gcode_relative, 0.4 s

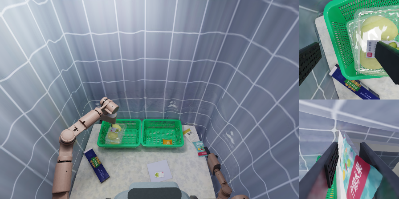R 507 -485 9, 97 11 -20, -18 -18 -97, 30. L 641 310 209, 19 14 -97, -26 -95 -19, 82. Camera -84 30 1229, 69 -4 -72, -3 -100 3

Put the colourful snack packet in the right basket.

T1 G91 G1 X1.1 Y1.5 Z1.5 A-0.1 B0.0 C0.1 S0.0
T2 G91 G1 X0.0 Y0.0 Z0.0 A0.0 B0.0 C0.0 S82.0
